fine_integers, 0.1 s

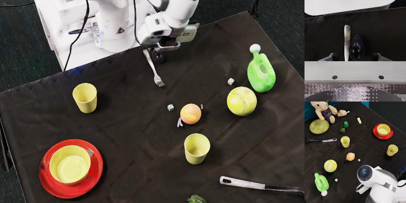R 260 74 77, -17 -22 -96, 7 97 -24, 63. Camera 1083 -324 1126, -50 22 -84, 40 91 0
26000,7449,7734,-1338,-29543,3481,6294

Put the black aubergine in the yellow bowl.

25800,6718,4139,-1331,-29502,3465,6438
